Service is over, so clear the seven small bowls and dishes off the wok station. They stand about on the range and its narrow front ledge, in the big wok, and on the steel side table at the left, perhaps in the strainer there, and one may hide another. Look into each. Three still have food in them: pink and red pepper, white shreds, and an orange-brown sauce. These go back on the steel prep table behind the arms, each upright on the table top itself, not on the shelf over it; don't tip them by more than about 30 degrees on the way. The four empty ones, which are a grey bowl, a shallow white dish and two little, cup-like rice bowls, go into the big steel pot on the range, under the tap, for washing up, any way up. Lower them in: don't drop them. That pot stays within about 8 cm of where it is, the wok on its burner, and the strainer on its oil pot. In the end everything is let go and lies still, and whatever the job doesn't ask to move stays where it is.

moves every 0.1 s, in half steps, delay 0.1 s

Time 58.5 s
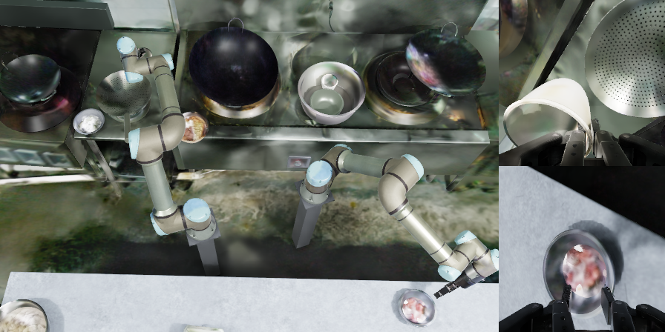C561 R709999366447580472570560539036 L356951648489586549415518450009

hold
hold
hold
hold
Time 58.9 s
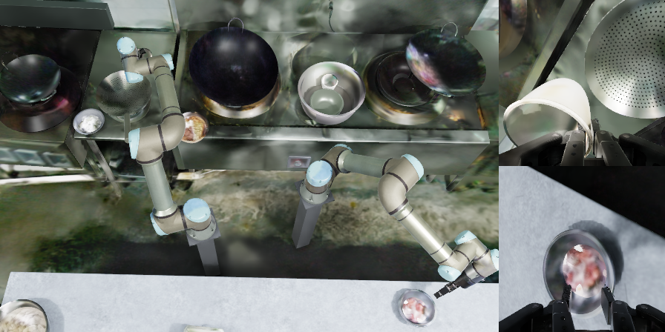C561 R709999366447580472570560539036 L356951648489586549415518450009

L513500510
L555506538500508502492
L618516578502518502492
L691528617502528502492
L757538637504536503492
L686528594502526500492
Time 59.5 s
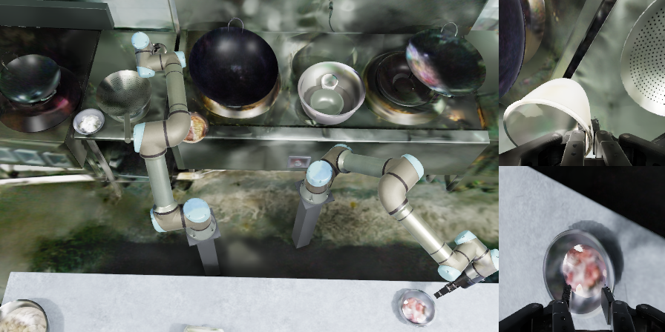C561 R709999366447580472570560539036 L379954663494586551410517461009

L723534592504530501492
L784542592504536501492
L763538581504532503492
L786544560504534503492
